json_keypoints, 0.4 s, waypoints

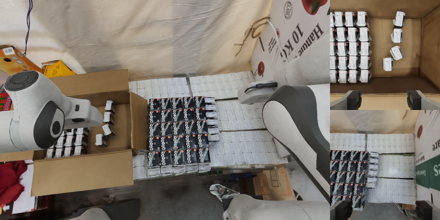R 329 -304 384, 16 -1 -99, 1 -100 1, 78. L 340 302 240, -7 -1 -100, 1 -100 1, 57. Camera 111 12 859, 40 -3 -91, -9 -100 0
{"right": {"points": [309.9, -302.2, 502.5, 328.4, -254.7, 383.3, 329.2, -352.7, 384.7]}, "left": {"points": [348.0, 303.0, 359.6, 340.2, 263.2, 240.4, 339.1, 339.8, 239.5]}}

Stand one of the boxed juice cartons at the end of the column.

{"right": {"points": [212.6, -278.2, 626.8, 268.4, -229.5, 520.4, 268.3, -327.5, 520.7]}, "left": {"points": [364.3, 287.0, 209.4, 345.6, 247.6, 91.3, 341.7, 323.9, 91.2]}}
